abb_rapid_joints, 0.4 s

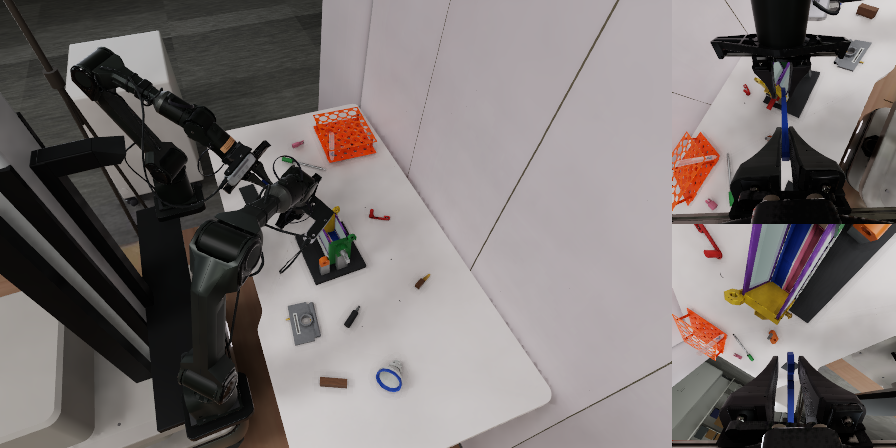R joints 44 112 -83 19 44 90, 295 62 150, 9 46 -88, -81 -48 -33, 25. L joints -38 62 -30 3 18 27, 233 130 194, 54 -42 -73, -81 -49 -32, 7. Camera 134 -627 959, 22 58 -78, 93 -36 0
T_ROB_R: MoveAbsJ [44.2,111.8,-83.4,19.1,44.2,90.2], vmax, fine, tool0;
T_ROB_R: g_MoveTo 25.0;
T_ROB_L: MoveAbsJ [-37.9,62.3,-30.0,2.8,17.9,27.1], vmax, fine, tool0;
T_ROB_L: g_MoveTo 7.5;

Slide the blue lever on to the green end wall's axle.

T_ROB_R: MoveAbsJ [44.2,111.8,-83.0,19.4,44.2,89.8], vmax, fine, tool0;
T_ROB_R: g_MoveTo 20.6;
T_ROB_L: g_MoveTo 0.0;
